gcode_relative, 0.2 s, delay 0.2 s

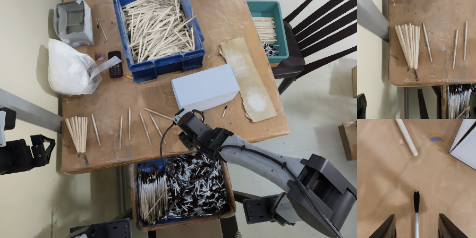R 317 -44 25, 41 25 -88, 56 -82 3, 39. L 276 359 294, 45 -1 -89, 0 -100 1, 98. Camera 150 12 760, 29 -4 -96, -15 -99 0

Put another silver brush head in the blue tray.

T1 G91 G1 X0.4 Y0.4 Z0.1 A0.0 B0.0 C0.0 S39.5
